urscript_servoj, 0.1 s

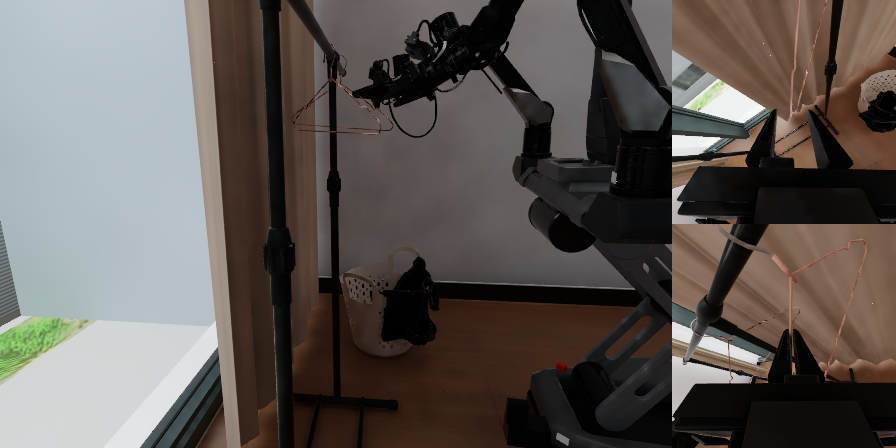R joints -3 128 -67 -55 25 45, 574 -285 453, 92 38 -13, 20 -70 -69, 4. L joints -40 117 -62 -26 27 13, 426 69 416, 85 -18 -49, -39 -84 -37, 39. Camera 360 1087 361, 20 -95 -24, -98 -20 -1
servoj([-0.0523, 2.2353, -1.1755, -0.9679, 0.4414, 0.7877]) # right
rq_move(244) # right
servoj([-0.7019, 2.0397, -1.0740, -0.4502, 0.4655, 0.2305]) # left
rq_move(147) # left

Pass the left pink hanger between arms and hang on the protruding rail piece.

servoj([-0.0396, 2.2572, -1.1692, -0.9967, 0.4131, 0.7915]) # right
rq_move(255) # right
rq_move(146) # left
